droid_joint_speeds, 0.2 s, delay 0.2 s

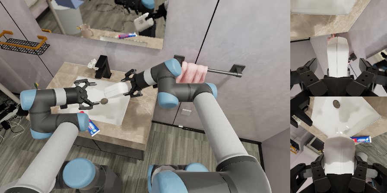R joints -177 -103 123 -121 -40 67, 386 89 280, 8 77 -64, -84 -28 -45, 55. L joints -175 -114 145 -161 -139 -107, 349 225 272, 49 -72 -50, 85 25 46, 85. Camera -104 -26 945, 55 1 -83, 4 -100 1

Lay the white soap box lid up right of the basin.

[0.00, 0.00, 0.00, 0.00, 0.00, 0.00, 0.82, 0.04, -0.02, -0.01, 0.07, -0.02, 0.04, 0.00]
